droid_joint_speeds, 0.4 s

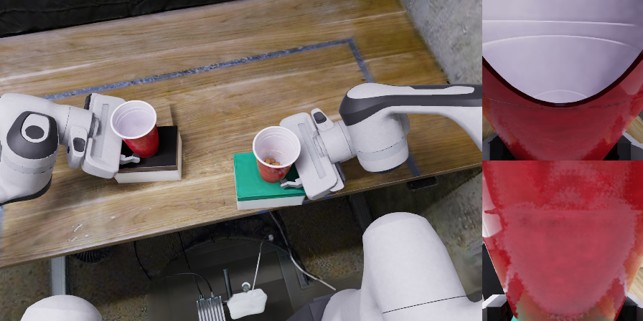R joints 86 -57 -115 -153 16 141 -87, 354 -172 105, -3 94 -33, 100 4 2, 74. L joints 72 70 -67 -127 10 135 148, 495 138 105, -17 -84 -51, -98 19 2, 73. Camera -3 0 882, 45 -11 -89, -23 -97 0

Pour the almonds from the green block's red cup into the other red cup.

[0.00, 0.01, 0.00, -0.01, 0.02, 0.01, -0.01, 0.16, 0.00, -0.01, 0.00, 0.00, 0.01, -0.01, -0.01, 0.17]
